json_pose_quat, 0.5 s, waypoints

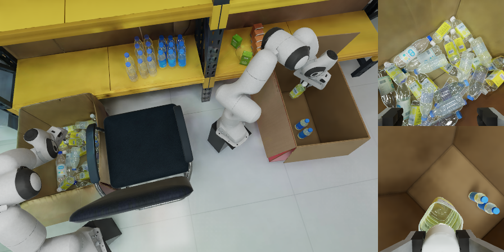R -124 -1093 485, 0 4 -100, -97 -25 -1, 30. L 547 370 429, 8 0 -100, 45 -89 4, 73. Camera -223 -28 1734, 26 -22 -94, -63 -77 0
{"right": {"position": [-0.124, -1.093, 0.485], "rotation": [0.016, -0.790, 0.612, 0.014], "gripper": 0.030}, "left": {"position": [0.547, 0.370, 0.429], "rotation": [0.010, 0.971, 0.234, 0.041], "gripper": 0.073}}

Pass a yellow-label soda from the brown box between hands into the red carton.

{"right": {"position": [-0.184, -1.135, 0.397], "rotation": [0.001, -0.722, 0.692, 0.001], "gripper": 0.000}, "left": {"position": [0.532, 0.412, 0.338], "rotation": [-0.056, 0.939, 0.337, 0.037], "gripper": 0.074}}
